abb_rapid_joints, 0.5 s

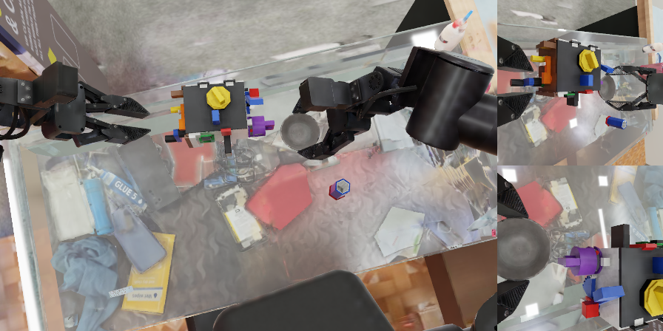R joints -63 -65 68 -126 -40 52 43, 390 -135 39, 7 50 -86, 99 -14 -1, 75. L joints -78 63 -79 -97 43 14 -69, 449 148 136, -11 -73 -68, -99 16 0, 26. Camera 167 23 961, 20 -5 -98, -24 -97 0
T_ROB_R: MoveAbsJ [-62.6,-65.4,68.1,-125.7,-39.8,51.6,42.9], vmax, fine, tool0;
T_ROB_R: g_MoveTo 75.3;
T_ROB_L: MoveAbsJ [-78.3,62.7,-78.6,-97.2,42.6,14.4,-69.3], vmax, fine, tool0;
T_ROB_L: g_MoveTo 25.6;

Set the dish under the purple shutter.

T_ROB_R: MoveAbsJ [-61.1,-62.8,69.3,-123.8,-38.6,51.0,40.7], vmax, fine, tool0;
T_ROB_R: g_MoveTo 33.7;
T_ROB_L: g_MoveTo 25.5;
